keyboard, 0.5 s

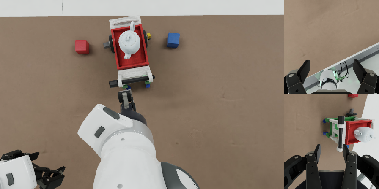R -35 514 28, -6 91 42, -14 -42 90, 51. L -264 569 -130, 15 99 1, 90 -13 -42, 88. Camera 873, 0 99 12, 100 0 0

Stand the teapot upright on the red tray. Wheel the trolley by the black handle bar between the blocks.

esc
